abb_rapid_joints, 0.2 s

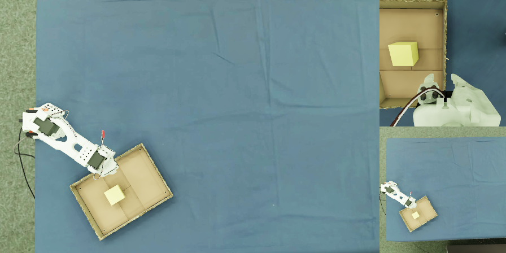R joints 35 0 2 89 -22, 161 -117 67, -1 1 -100, -51 86 1, 31. Camera 344 -118 1221, 3 8 -100, 100 -2 2
MoveAbsJ [35.0,0.3,1.7,88.8,-21.7], vmax, fine, tool0;
g_MoveTo 31.0;

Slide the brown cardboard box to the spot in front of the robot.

MoveAbsJ [35.0,0.1,1.9,88.6,-21.7], vmax, fine, tool0;
g_MoveTo 30.2;
